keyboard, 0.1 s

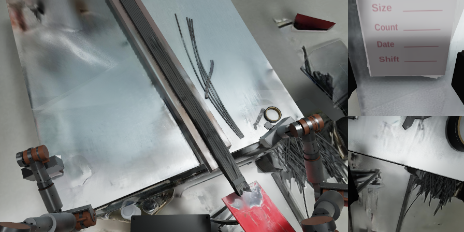R 423 1192 393, 1 96 28, 77 -19 61, 72. L -571 1289 233, 0 100 0, 91 0 41, 67. Camera 1315, -1 93 37, 100 1 0

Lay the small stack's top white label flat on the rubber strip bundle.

L> r1 w1 z5
